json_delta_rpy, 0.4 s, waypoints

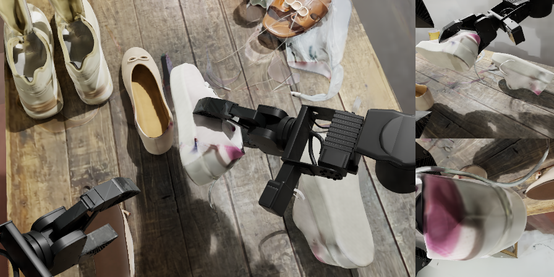R 519 12 195, 56 68 -47, 21 44 87, 80. L 375 158 255, 38 -75 -54, -27 47 -84, 108. Camera 154 94 964, 39 -9 -92, -23 -97 0

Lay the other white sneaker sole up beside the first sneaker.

{"right": {"position": {"x": -47.8, "y": 29.2, "z": 34.4}, "rotation": {"roll": 26.3, "pitch": 3.7, "yaw": -4.2}, "grip": 0.36}, "left": {"position": {"x": 12.4, "y": -14.4, "z": 31.6}, "rotation": {"roll": -13.3, "pitch": -0.1, "yaw": 4.6}}}
